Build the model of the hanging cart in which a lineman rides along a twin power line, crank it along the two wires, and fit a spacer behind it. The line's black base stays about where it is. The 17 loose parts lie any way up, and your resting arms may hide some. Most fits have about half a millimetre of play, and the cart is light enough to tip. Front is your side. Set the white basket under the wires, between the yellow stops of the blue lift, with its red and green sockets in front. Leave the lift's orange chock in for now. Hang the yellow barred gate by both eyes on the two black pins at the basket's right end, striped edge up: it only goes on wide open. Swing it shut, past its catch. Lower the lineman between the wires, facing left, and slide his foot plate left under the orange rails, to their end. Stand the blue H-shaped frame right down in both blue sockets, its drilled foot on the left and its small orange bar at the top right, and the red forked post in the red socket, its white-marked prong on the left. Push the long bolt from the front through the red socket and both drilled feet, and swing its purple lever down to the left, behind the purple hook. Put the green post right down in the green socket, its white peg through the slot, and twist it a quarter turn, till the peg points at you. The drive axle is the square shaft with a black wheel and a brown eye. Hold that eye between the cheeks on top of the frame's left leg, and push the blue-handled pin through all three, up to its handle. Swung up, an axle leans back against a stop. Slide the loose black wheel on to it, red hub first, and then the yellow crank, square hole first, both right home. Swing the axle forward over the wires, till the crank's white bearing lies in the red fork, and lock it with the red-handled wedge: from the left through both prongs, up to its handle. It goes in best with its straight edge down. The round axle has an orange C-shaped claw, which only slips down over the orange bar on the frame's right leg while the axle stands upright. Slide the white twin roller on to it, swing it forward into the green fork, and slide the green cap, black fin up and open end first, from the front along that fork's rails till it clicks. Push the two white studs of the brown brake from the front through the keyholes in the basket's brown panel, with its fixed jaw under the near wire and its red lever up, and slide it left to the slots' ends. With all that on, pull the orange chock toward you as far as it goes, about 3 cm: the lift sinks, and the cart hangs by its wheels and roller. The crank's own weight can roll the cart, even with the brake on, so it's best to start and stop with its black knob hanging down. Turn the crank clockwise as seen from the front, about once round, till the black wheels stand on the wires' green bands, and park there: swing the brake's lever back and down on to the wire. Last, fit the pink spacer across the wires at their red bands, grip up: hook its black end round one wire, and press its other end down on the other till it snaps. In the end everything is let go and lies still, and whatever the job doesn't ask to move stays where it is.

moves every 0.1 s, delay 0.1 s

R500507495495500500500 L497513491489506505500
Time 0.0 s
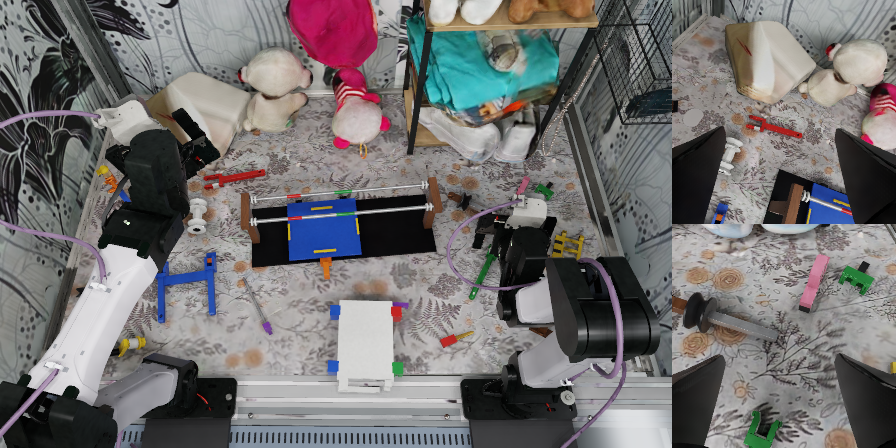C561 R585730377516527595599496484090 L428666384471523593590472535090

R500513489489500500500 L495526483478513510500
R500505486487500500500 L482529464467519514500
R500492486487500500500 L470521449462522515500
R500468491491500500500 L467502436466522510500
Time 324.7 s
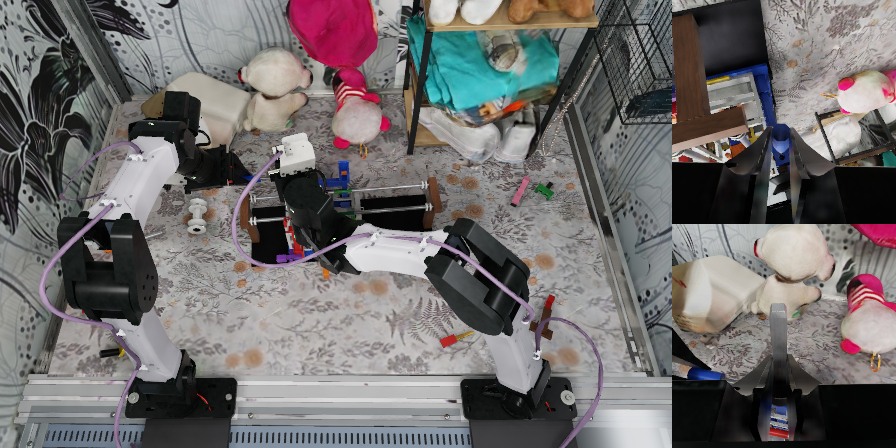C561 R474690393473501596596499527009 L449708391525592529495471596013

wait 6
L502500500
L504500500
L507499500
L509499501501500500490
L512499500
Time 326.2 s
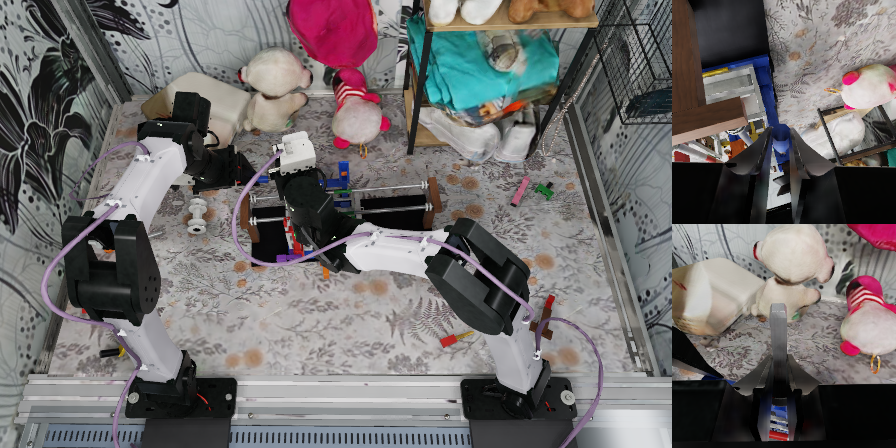C561 R474690393473501596596500527009 L453708390526592529496471596013

L501497501
L501497501
L501497501
L501497501
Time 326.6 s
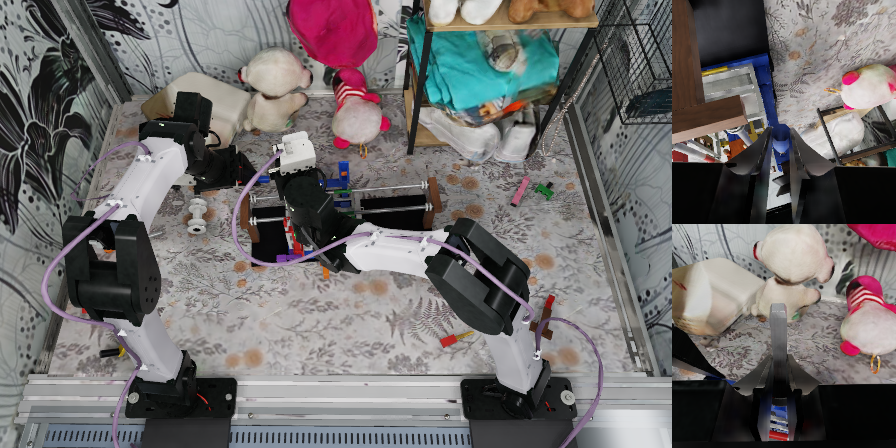C561 R474690393473501596596500527009 L454708391526592529495471596013

L501497501
L500498501
L500498501
hold
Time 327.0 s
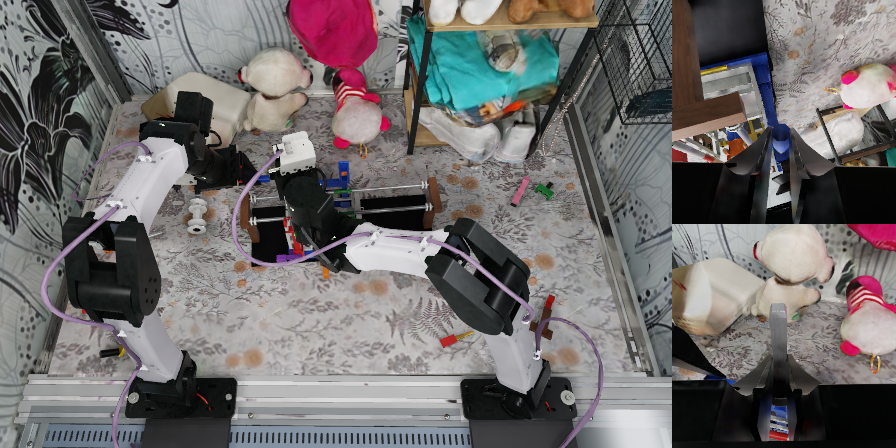C561 R474690393473501596596500527009 L454708391525592530495470595013

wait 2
L501500501
hold
L502500501
L503500501
L503500502
L504500502
L503501502
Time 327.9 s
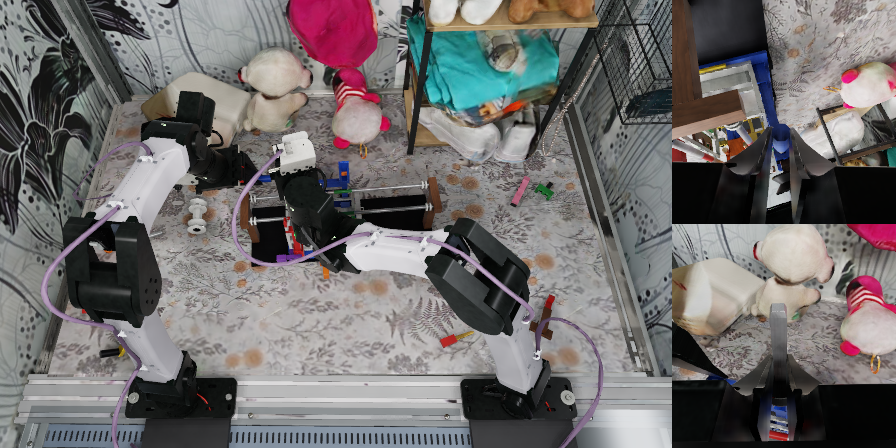C561 R474690393473501596596500527009 L455708390525592530496470595013

L503500502
L502501502
L502501502
L501501502
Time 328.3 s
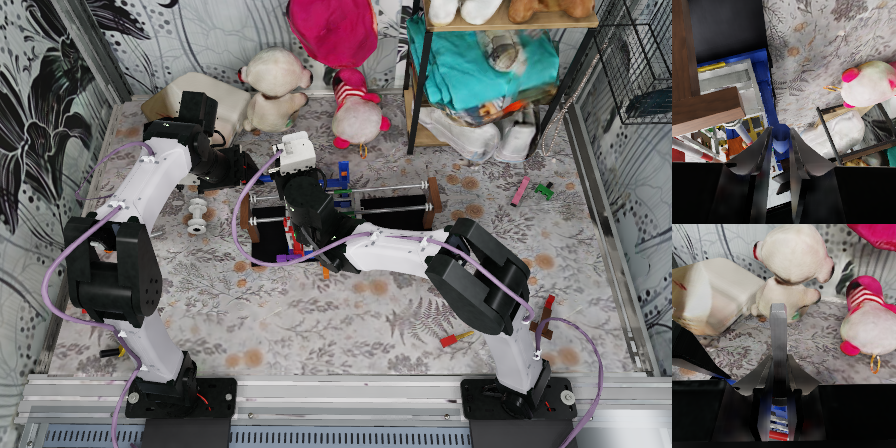C561 R474690393473501596596500527009 L456708391525592530495470595013

L501501502
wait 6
L501501501
R500501499 L502501501
L505501501
R501502500 L507501501
R501502500 L508501501
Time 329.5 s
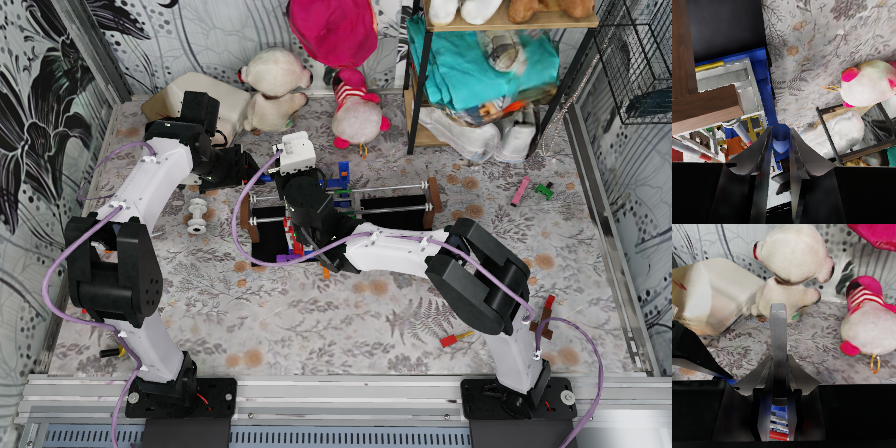C561 R474690393473501596596500527009 L456707391525592530495470595013

L508501501
L506501501
L504502501
R501502499 L503502500
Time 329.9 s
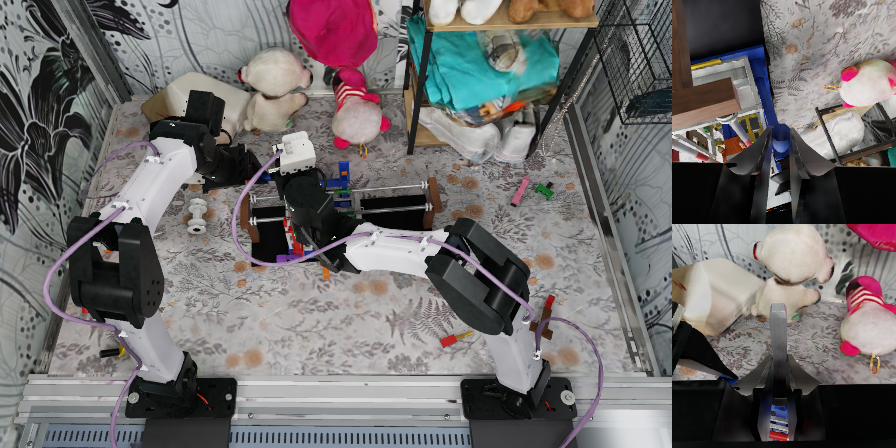C561 R474690393473500596596500527009 L458707391523592531495469595013

R501502499 L502502500
R501502499 L502502500
R501502500 L502502500
R501502500 L502502500
R501502499 L502502501
R500502499 L502502500
L501502500
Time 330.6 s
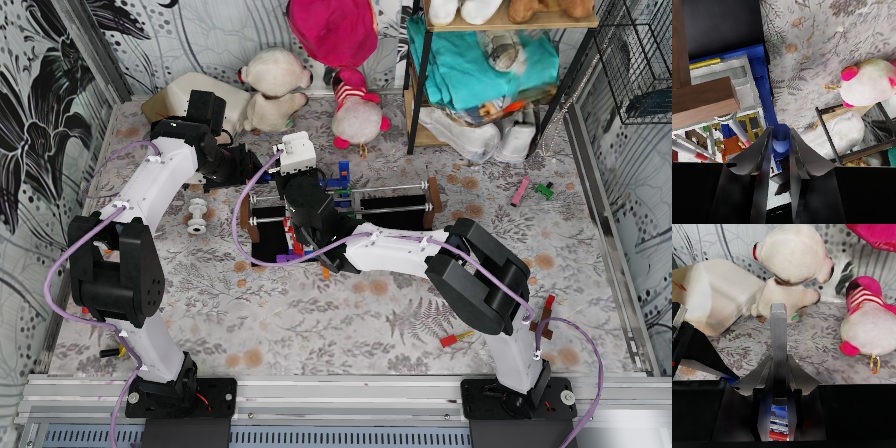C561 R474690393473500596596500527009 L458707391524592531495469595013

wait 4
R501501500 L501501500
R501502501 L503500500500499502490
R501502501 L506500500500499501490
L509500500
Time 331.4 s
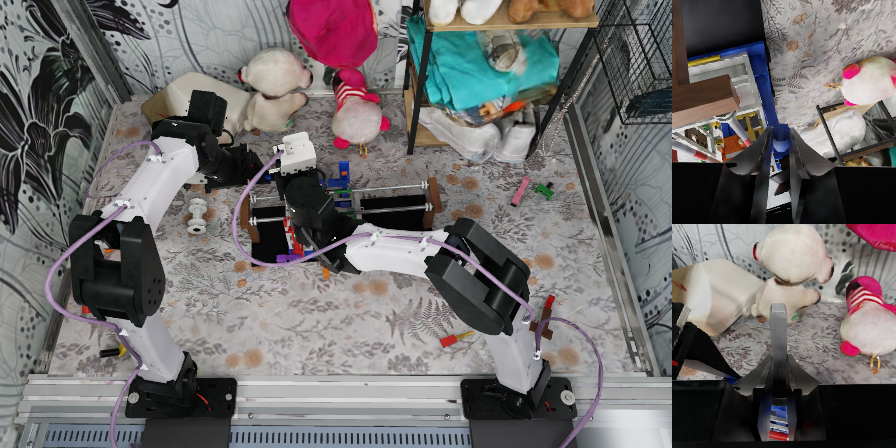C561 R474690393473500596596500527009 L459708391525592530495470595013

R499501499 L509500500500499499490
R498501499 L509501500
L508501501500500499490
L507501501500501500490
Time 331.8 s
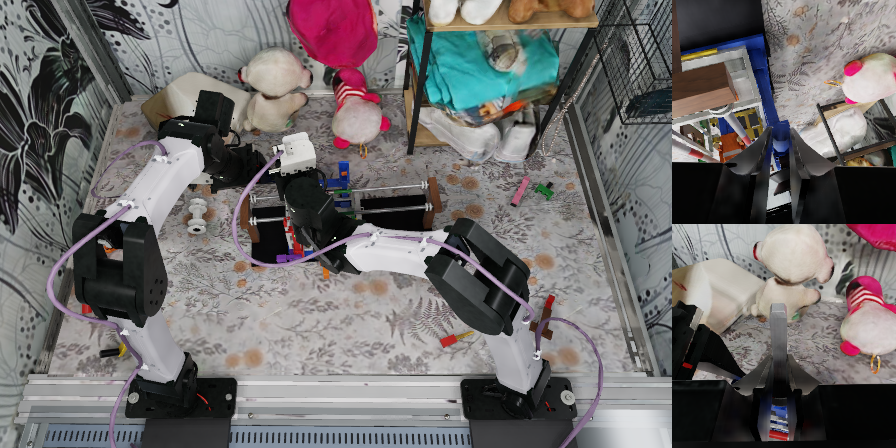C561 R474690393473500596596500527009 L462708391525592531495470595013

R499501500 L507500501
R497501500 L506500501500501502490
R497501500 L506500501
R497501500 L506500501501499502490
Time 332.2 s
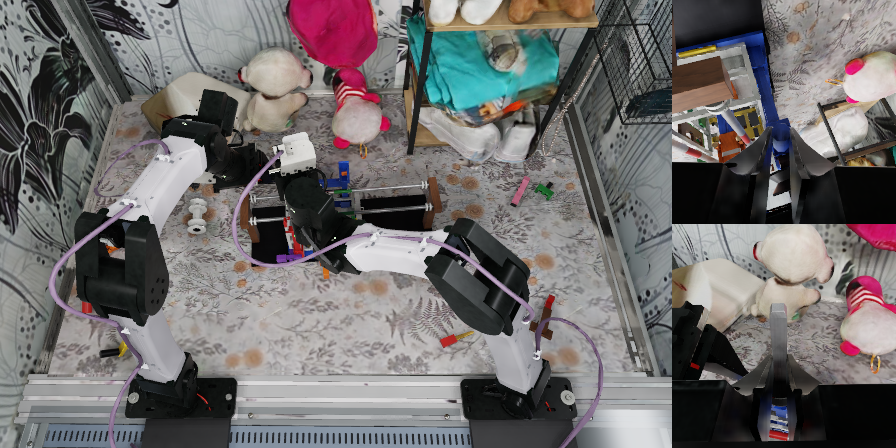C561 R474690393473500596596500527009 L463708391525592530495470595013

R497501500 L506500500
R497501500 L506500500501499499490
R498501501 L505500500
R500501502 L503500501
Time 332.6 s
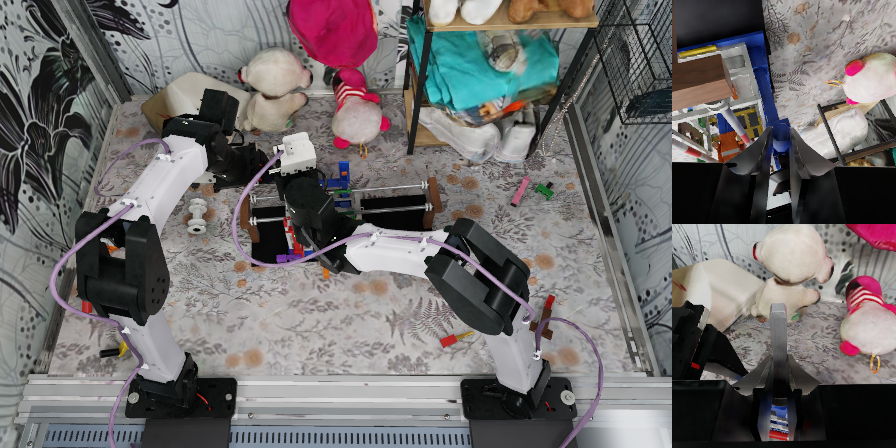C561 R474690393473500596596500527009 L463708391524592530495470595013

R500501502 L501501501
R501501502 L500501501
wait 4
L500501501501500500515
L500501501501500500515
L500501501501500500514
L498501497
L496502495
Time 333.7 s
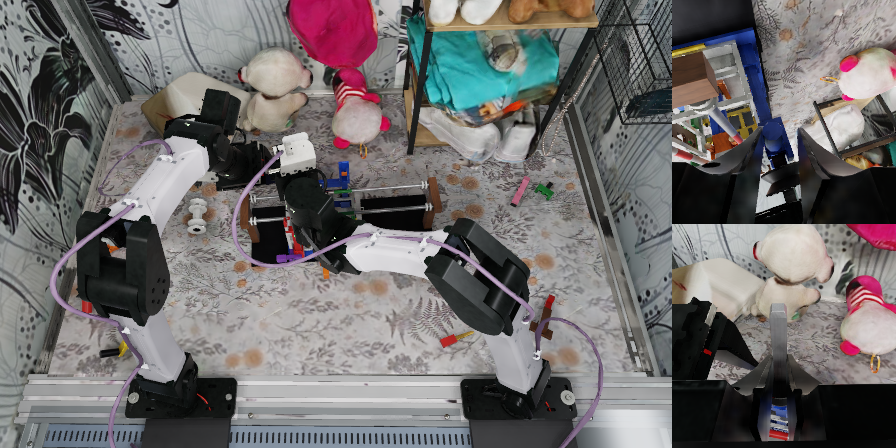C561 R474690393473500596596500527009 L464707393525591533495467594027

L496501495
L497501495
L496497492497500501500
L495493489496500501500
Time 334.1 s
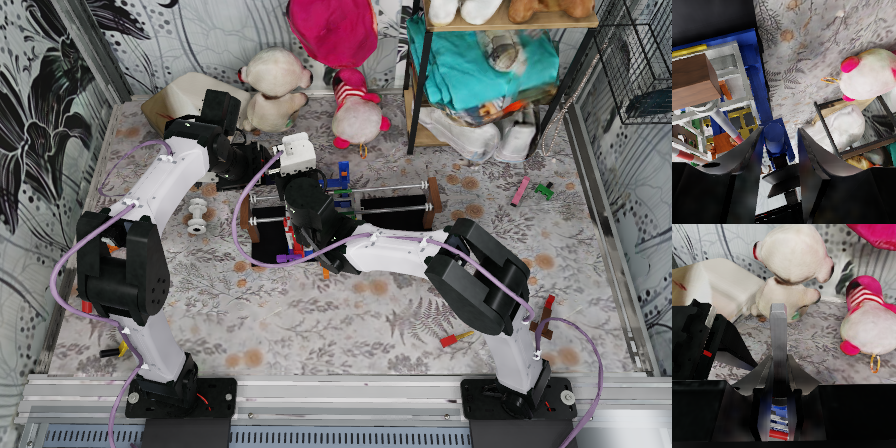C561 R474690393473500596596500527009 L464708392525591532495468595027

L493482487496500501500
L493470486497501501500
R501509500495500497491 L493458491
R502518500490500495491 L492452493503501500500
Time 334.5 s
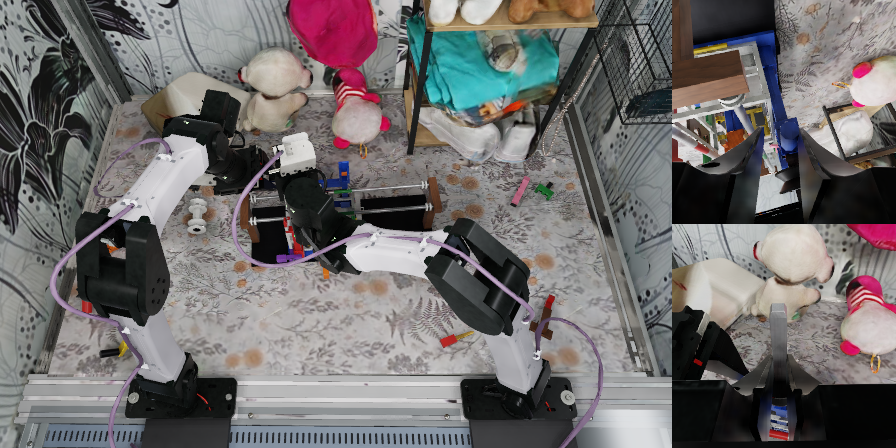C561 R474690393473500596596500527009 L463707389524594526495474596027

R504520501484500494491 L492458495504501499500
R506522502480500494491 L493466495504500499500
R506518504480500495491 L495475497503501500500
R505515504482500496491 L496481499503501500500
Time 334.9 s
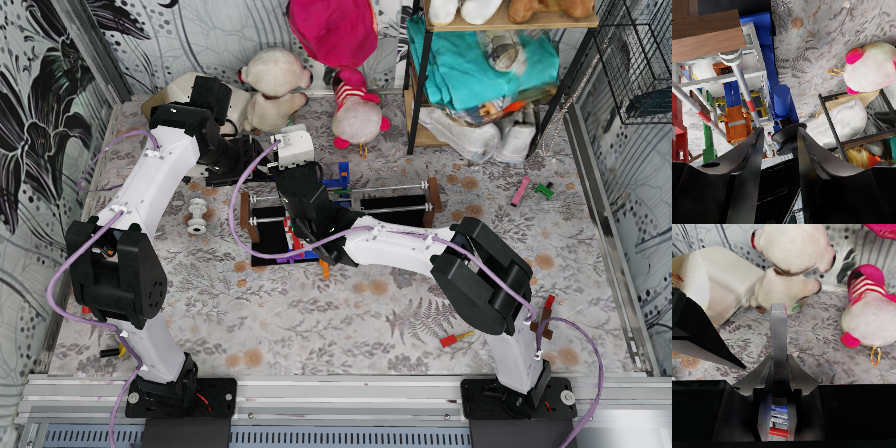C561 R474690394473509596596501527009 L462698388524593527495473596027

R503508505487500498491 L497483500504501500500
R500501505492500501491 L497485501504501500500
R500500504496500501491 L497485501504501500500
R500501502 L497485502504501500500
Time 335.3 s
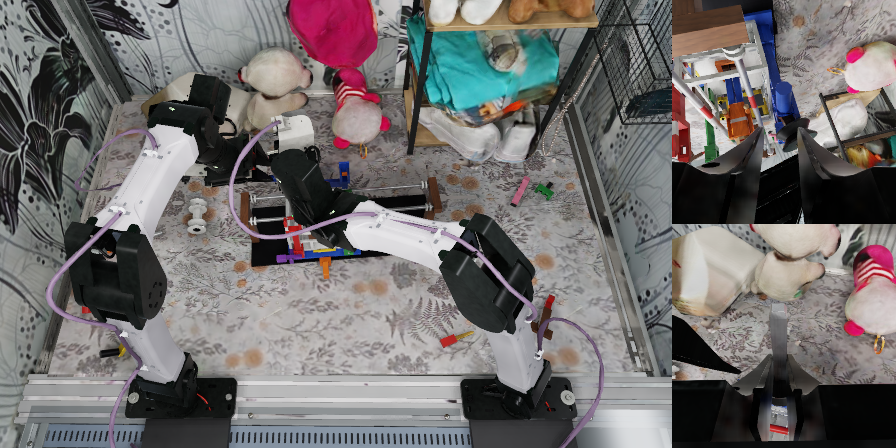C561 R474690395473520594596503527010 L462697388524593527495474596027

L497486502504501500500
L497488502503500499500
L499493500
hold
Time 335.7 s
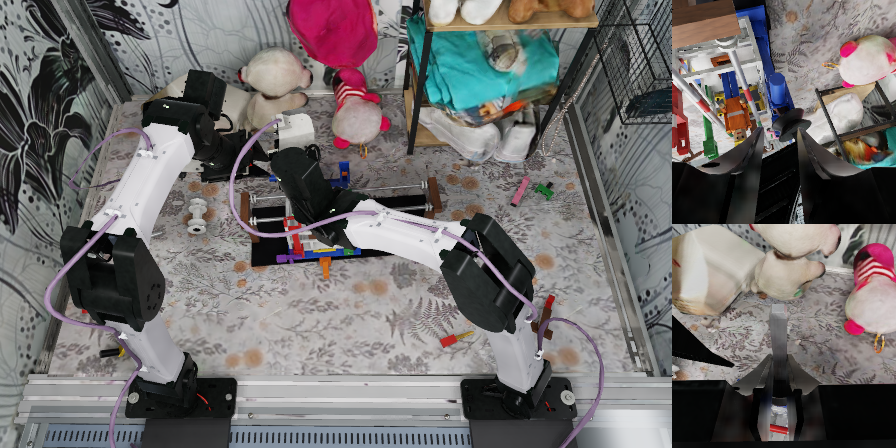C561 R474690396473520594596504527010 L461694388524592530495471595027

hold
L501503500
L501502501
L501502501
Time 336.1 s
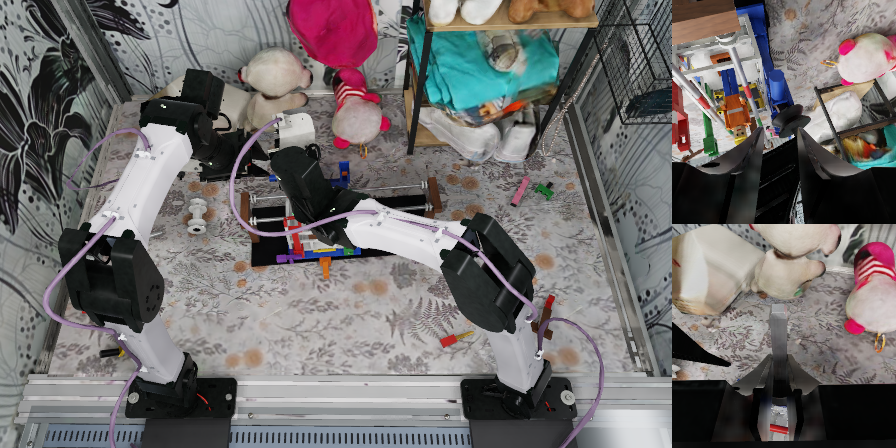C561 R474690396473521594596504527010 L461693388525592530495470595027

L500502501
L500502501
L500502501
L500502501
L500502501
R499500501500500500515 L500502501
R499500501500500500515 L500502501
R499500501500500500514 L500502500
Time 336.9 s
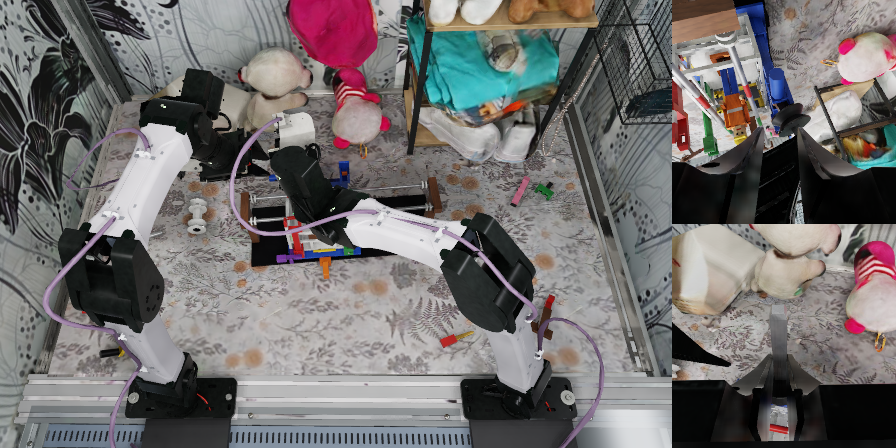C561 R474690396473521594596504527016 L461693388525592530495470595027

L500502500
L500503500
L500503500
L500503500
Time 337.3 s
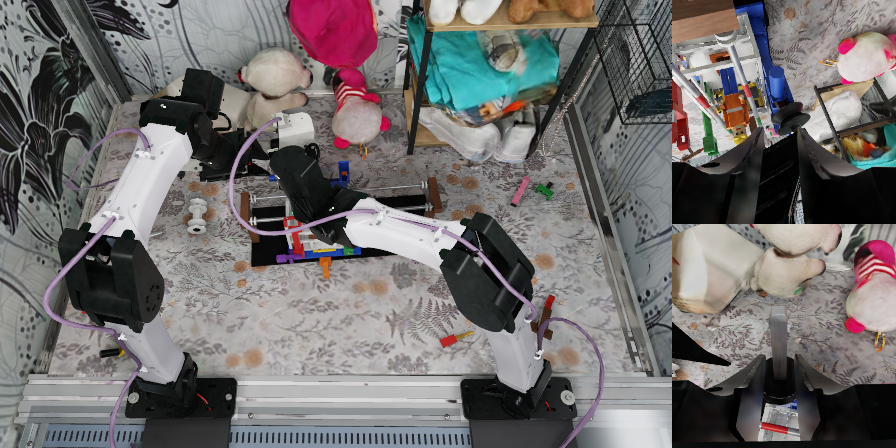C561 R474691396473522594596504527023 L461693388525592530495470595027

R501496495 L500503500
R502494490 L500503500
R505489482 L500503500
R509483474 L500502500
R511482473 L500502500
R512478475
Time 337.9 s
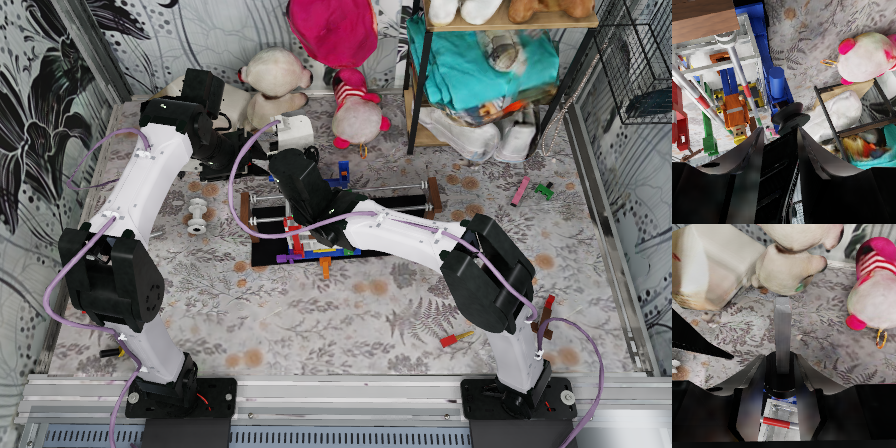C561 R474691393472523593596503528023 L461693388525592530495470595027

R511480484
R512488489
R512495492
R511497493
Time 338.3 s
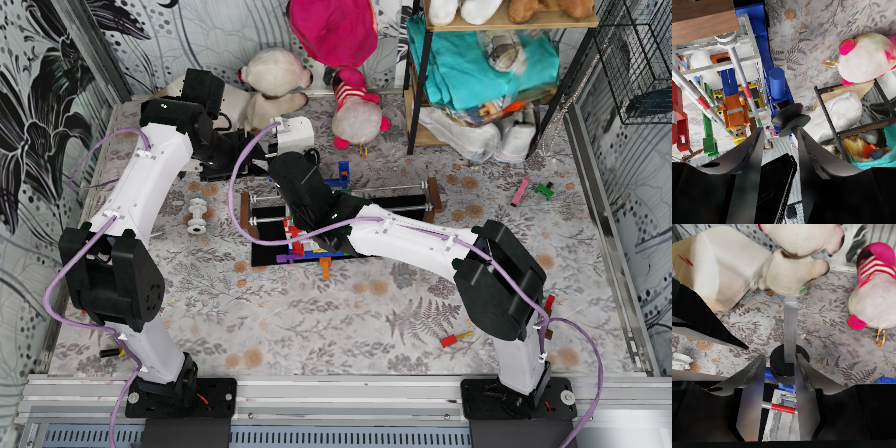C561 R474686390471521594596505528023 L461693388525592530495470595027

R511497493
R511496493
R509495493
R505493495
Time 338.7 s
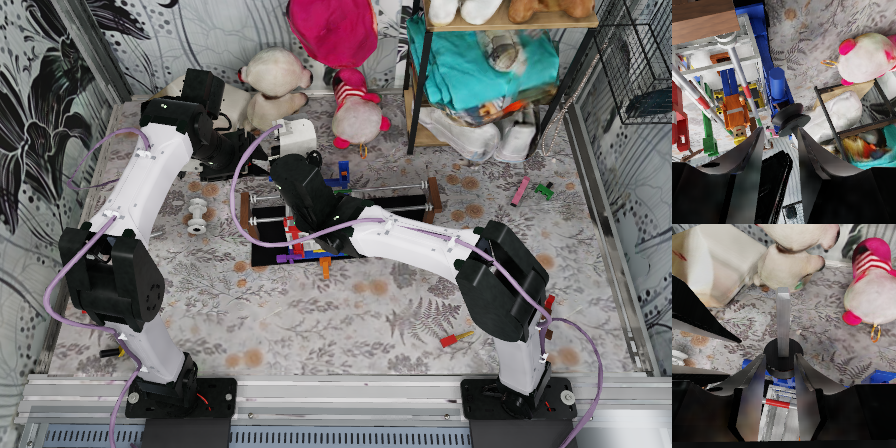C561 R476687389473522594596504527023 L461693388525592530495470595027

R502494497
hold
R500504500
R499504501
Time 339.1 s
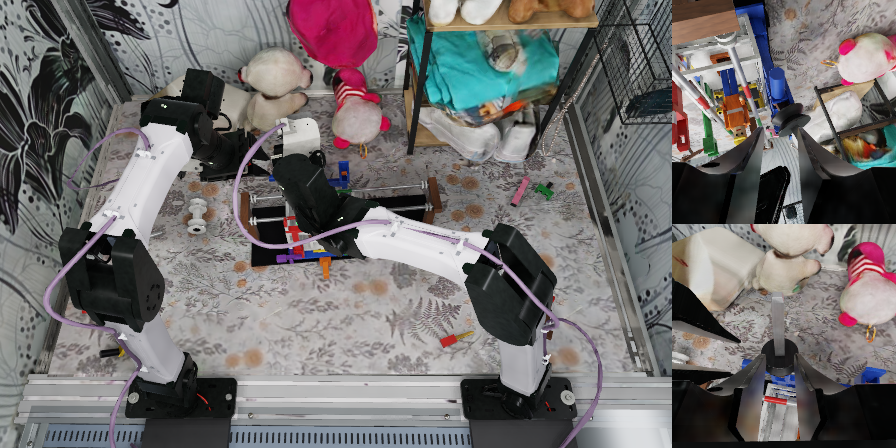C561 R477685388473521594596505526023 L461693388525592530495470595027

R499503501
R499502501
R499502501
R499502501
R499502501
R499502501
R499502501
R500497500500497503500 L495502497501505503500
R501493498501494507500 L491504493502510505500
R511481492502488514500 L474509485502518510500
R522465488505485521500 L458511479501524514500
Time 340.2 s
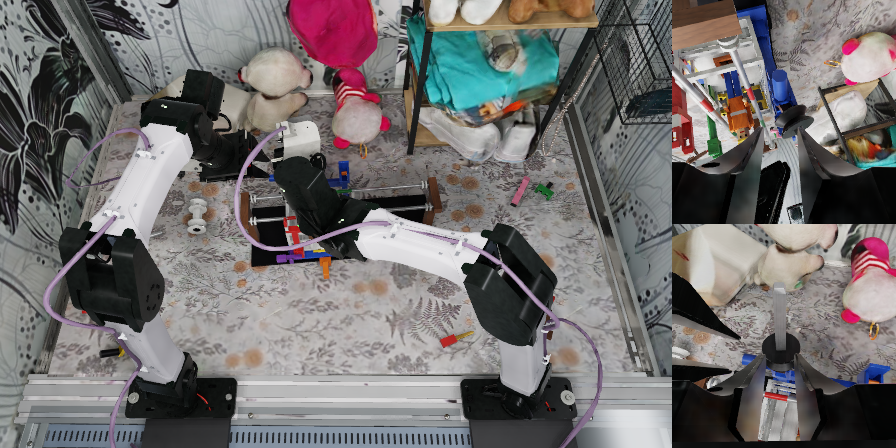C561 R477687387471522593596505529023 L460695387524593529500470596027

R542446483509482527500 L439512471501530518500
R553432478514480531500 L429511465501534521500
R560438469517478527506 L424513459501537523500
R560449463519477522506 L422511457501538524500
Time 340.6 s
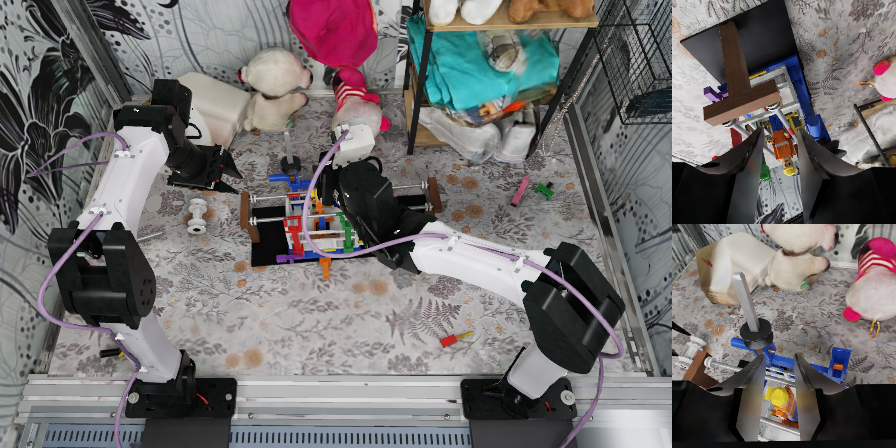C561 R494681382457513589589521540024 L443701382518596522524474593027

R556470456518476514523 L422509458502539525510
R553487451517475508519 L421510460502540526510
R550498445516474502531 L421513463502540526518
R547502441517474498519 L421514468503540527511
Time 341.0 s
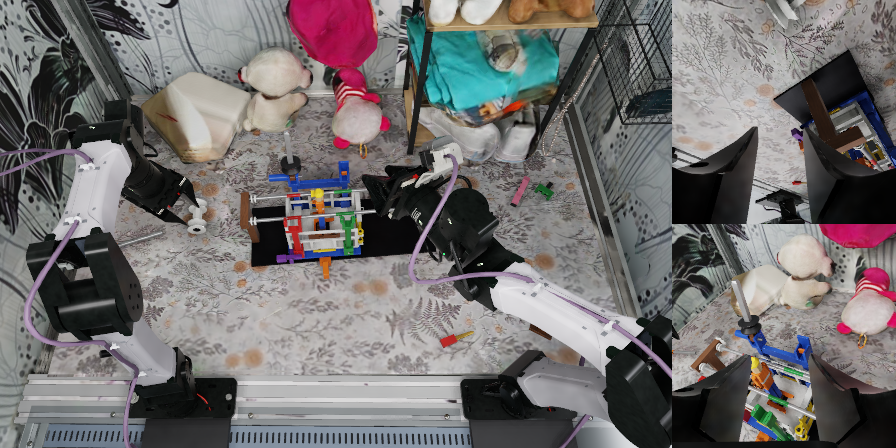C561 R517675370443494582578527556050 L420707370506598516556483581038

R543503439517474495531 L421515472504541527518
R540506439516475492519 L421515474505542528511
R535510446513479490519 L421516475504542528518
R530516452509482488507 L420516477504542529511
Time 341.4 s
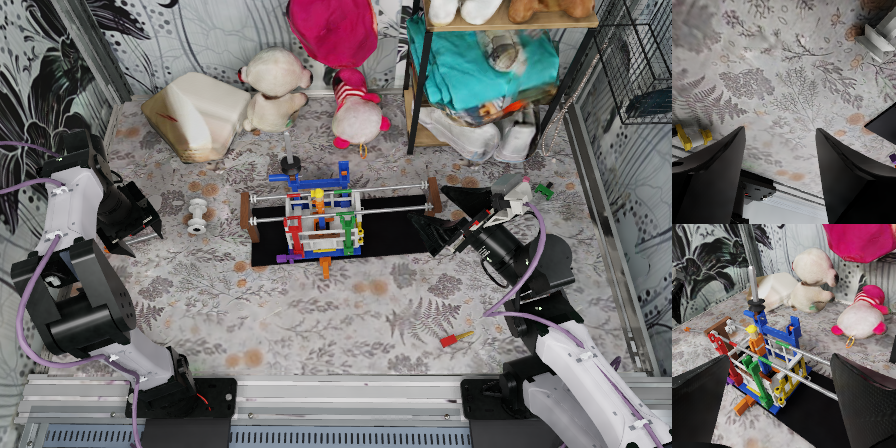C561 R540673353432479570570512571085 L396717357492598516584498554061

R522519463504486488505 L422517478504539529509
R519519473501490490500 L423517479504538529500
R513515485498495495500 L435513482504531525500
R512510494498499498500 L446507488504525521500
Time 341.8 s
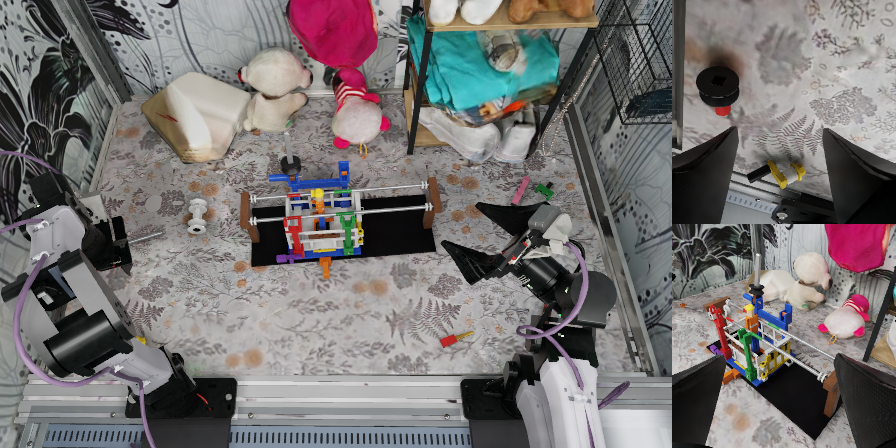C561 R549675346428480567568499573089 L379727346482596519595512530069

R505506497 L462500496504516516500
R502505499 L473496500505509512500
R501505500 L483492503505505509500
R500506500 L488490504504503507500
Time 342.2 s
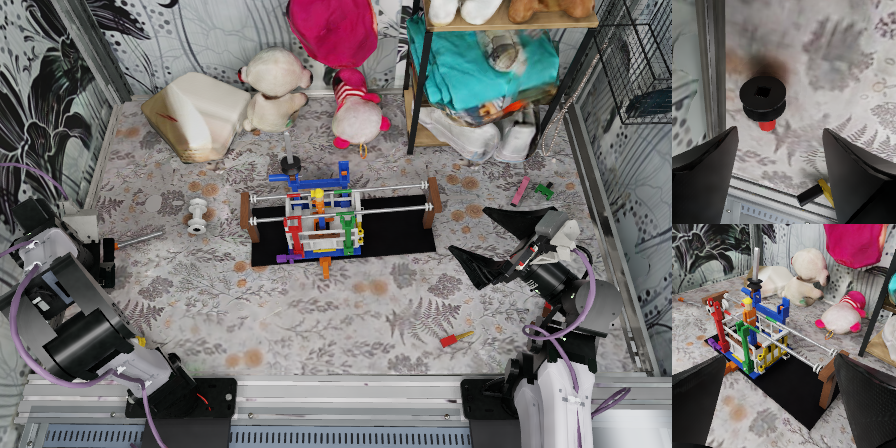C561 R551676345428481566568498574089 L370731342475594523596521516069

R501506501 L490488505504502506500
R501506501497500501500 L491488505504502506500
R501505502 L492488505504502505500
R501504502 L492488504504501505500
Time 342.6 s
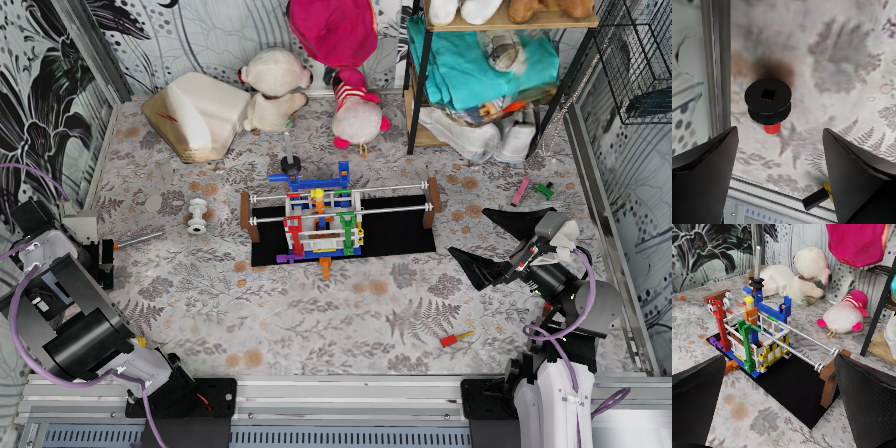C561 R551677344427481566567498574089 L369731342474594524596523515069

R501503502 L493490503503501504500
R501502501 L495493502502500503500
L497497501
hold
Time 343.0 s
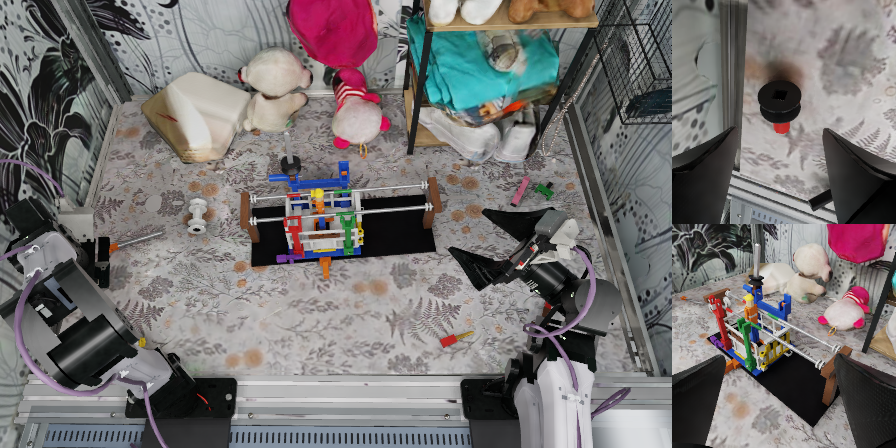C561 R551678345427482566567500574089 L368729343471592527596526515069

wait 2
L497503502501499501496
L494506504502497502500
L491515505503496502489
L491524504502494502492
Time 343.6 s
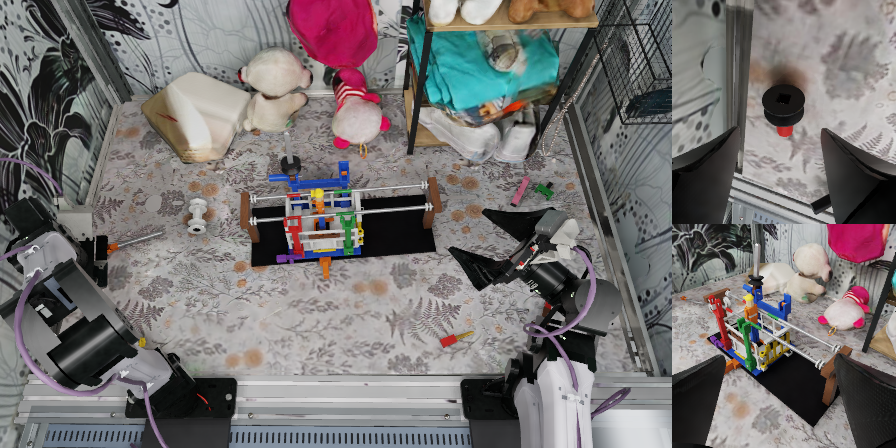C561 R551678345427482566567500574089 L367728344469591529595527515065

L494531501500495499494
L496532500498496498500
L498525500498497498500
L498519500499497498500
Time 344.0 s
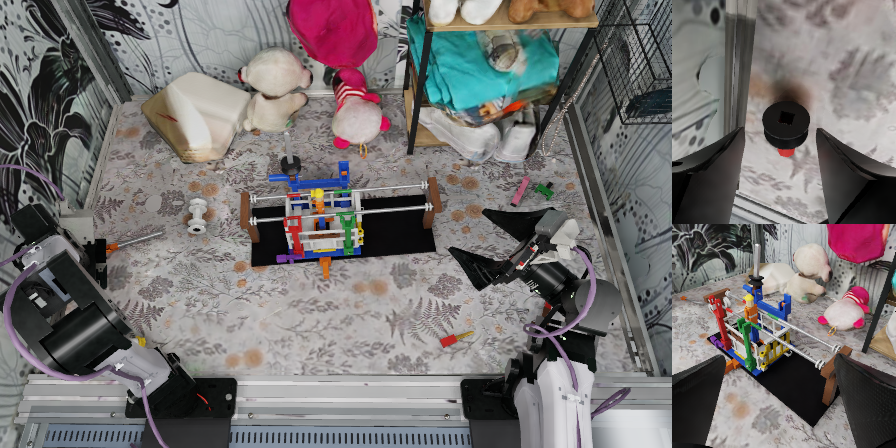C561 R551678345427482566567500574089 L364734345468590529594528517058

L500514499499497498500
L501512498499497498500
L503511497498498498500
L504511496498498497500
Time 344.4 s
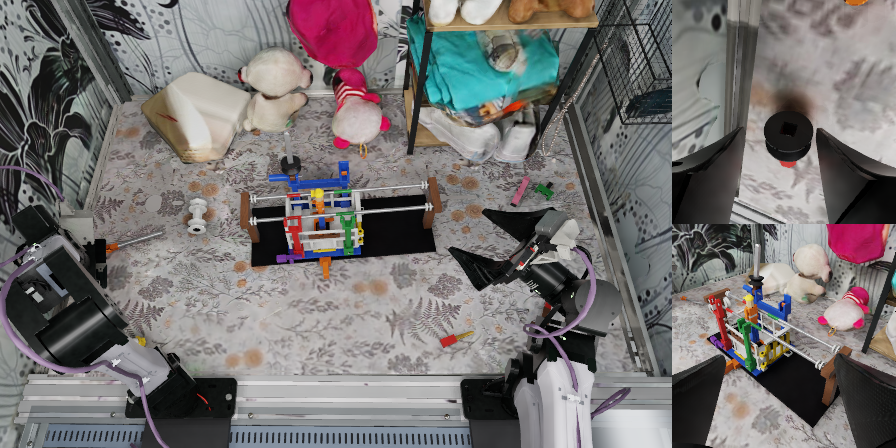C561 R551677345427482566567500574089 L363736346467590529594529518058

L504511496498498497500
L505511496498498497500
L504510496498498497460
L503507497498498498460
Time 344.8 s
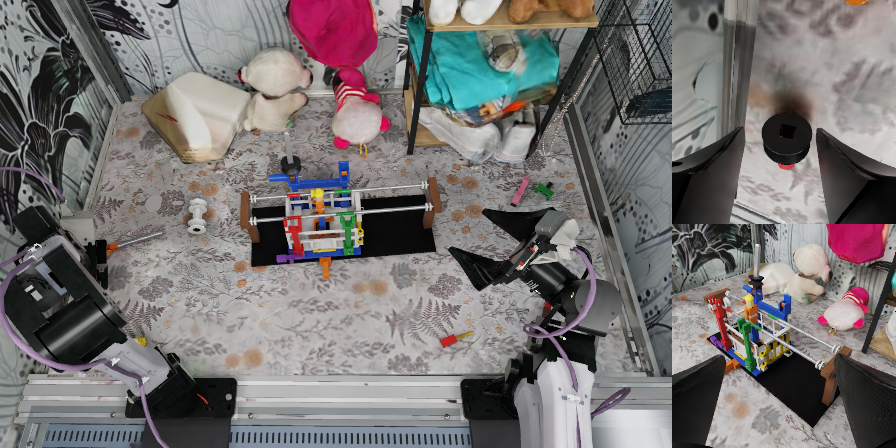C561 R551677345427482566567500574089 L364737346468590528594528519052

L501503499499499499460
L501502499499500500462
L501502499499500500462
L501502499499500499462
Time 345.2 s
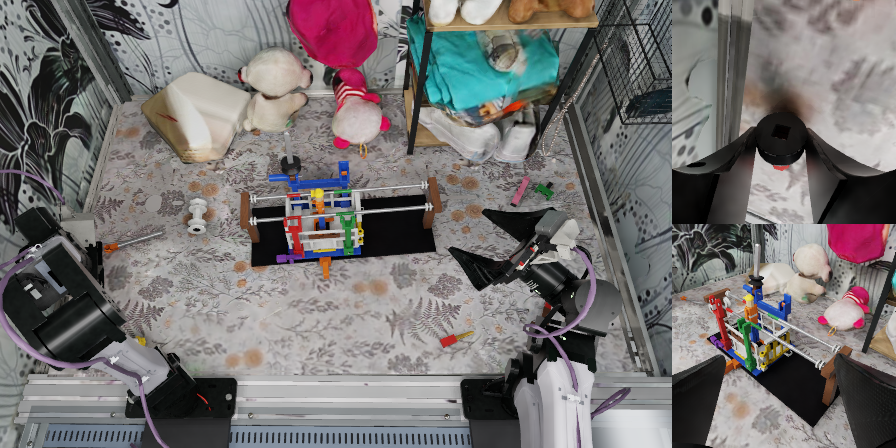C561 R551678345427482566567500574089 L364738345468591527594527520039

L501502499
L501502499
L501501499
L501501499
L501501499
L501501499
L501501499
L501501499
L501501499
L501501499
L501501499
L501501499
L501501499
L504498498
L506494496498500497490
L511479499500501497490
L517465502502502496490
L533449516511504496490
L544433532522506498490
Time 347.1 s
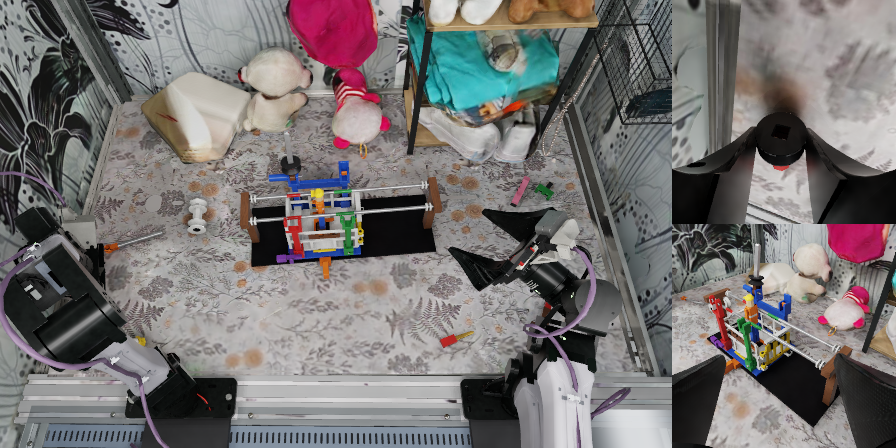C561 R551678345427482566567500574089 L367737343471593524595524520039

L556426543529509498490
L563427545531511497490
L566434540529512493490
L567439537528513491490
